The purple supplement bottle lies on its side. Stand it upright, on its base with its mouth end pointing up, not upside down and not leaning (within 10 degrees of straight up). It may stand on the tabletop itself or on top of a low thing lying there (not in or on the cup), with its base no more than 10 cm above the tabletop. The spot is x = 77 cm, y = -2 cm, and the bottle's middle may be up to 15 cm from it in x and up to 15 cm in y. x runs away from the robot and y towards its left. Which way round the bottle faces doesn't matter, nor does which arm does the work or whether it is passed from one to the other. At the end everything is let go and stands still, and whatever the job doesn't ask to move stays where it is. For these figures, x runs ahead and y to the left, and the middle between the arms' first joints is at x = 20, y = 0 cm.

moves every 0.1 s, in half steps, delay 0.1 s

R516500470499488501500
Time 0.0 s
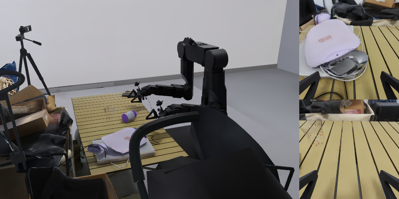C520 R462683747412536470467499594099e572682798 L501679638411532467464497593099e617682670

R532506439499474504500 L500502503
R552510411497464506500 L499504504
R569516397499460504500
R566518400497458503500
R558514405497458503500
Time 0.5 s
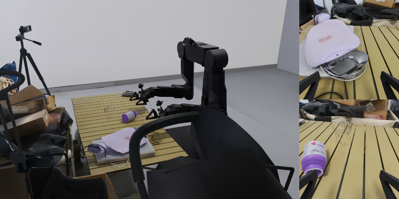C520 R472682728420529447445500583099e572681799 L501679638411532467464497593099e617682670

R535518436500466503500
R520520455499472501500
R501520476501480501500
R493514484501484501500
R493510493501492501500
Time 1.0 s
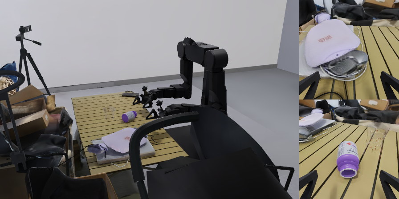C520 R479684715435525428426501567099e568681802 L501679638411532467464497593099e617682670

R494510497
R499508496
R499508496
R499508496
R497506497
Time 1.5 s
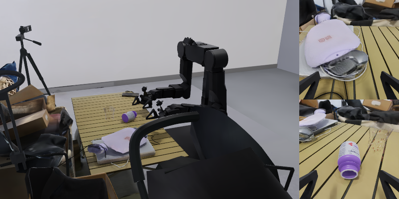C520 R479684715437525426424501565099e566680802 L501679638411532467464497593099e617682670

hold
hold
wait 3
R487512484
R473526467
R462536453500498497500
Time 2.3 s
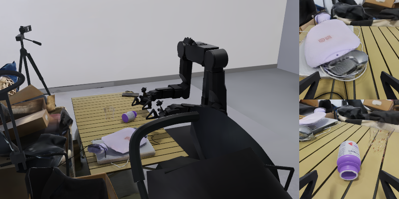C520 R477686713437525426424499565099e564680801 L501679638411532467464497593099e617682670

R463538446
R469538449
R475536452
R479532462
R482526465
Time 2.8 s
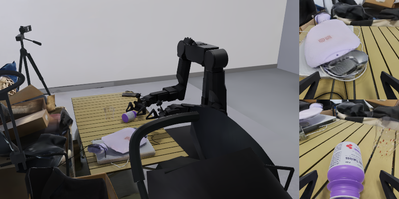C520 R468694704438525426423499564099e554681793 L501679638411532467464497593099e617682670

R489516472
R494512477
R500506486497500497460
R501504487499500499460
R503500489499500499460
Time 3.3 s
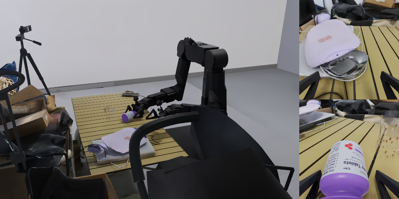C520 R465697700438526426423499564075e550680789 L501679638411532467464497593099e617682670

R504496490499500499460
R504496490497500497460
R504496490496500499460
R504496490497500500460
R504498493
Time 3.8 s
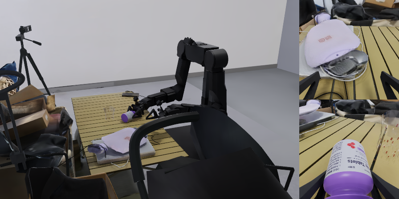C520 R465697699438526426423499564062e550680789 L501679638411532467464497593099e617682670

R503498497
hold
hold
R503482500506500494490
R504466499511500489490
R504458499521500482490
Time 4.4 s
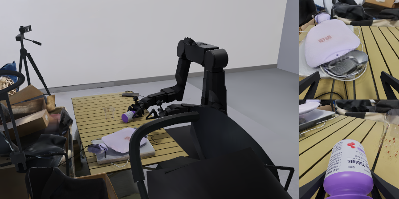C520 R466697699439532427423500564062e550681788 L501679638411532467464497593099e617682670

R503454497528500477490
R503450492528500477490
R503450492530500476490
R503448486531500475490
R503448483533500476490
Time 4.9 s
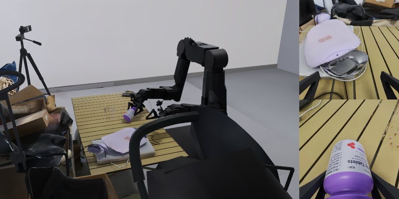C520 R468692700453568444424501565062e544679781 L501679638411532467464497593099e617682670

R507454476533498473490
R508464477534498472490e425466453
R503476480528498477490e428464470
R500490489525496483490
R504506499523500483490
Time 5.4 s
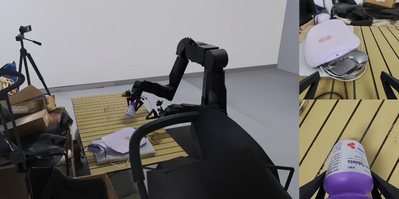C520 R472683694474590464424503565062e527671770 L501679638411532467464497593099e617682670

R494508511527496490490e346388567
R480506525537496494490e344356543
R486502511534498486490
R490504504540494483490
R497510500540500475490e421356438
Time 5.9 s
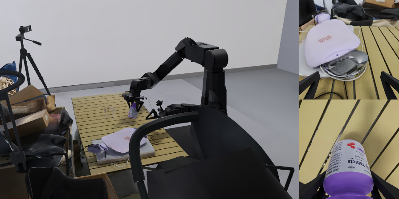C520 R476684693493598484423505563062e497644775 L501679638411532467464497593099e617682670

R483512508544500482490e441366429
R476510507538502484490
R487514504530502484490
R486516506527502487490e494436435
R484514507518502493490e497452452
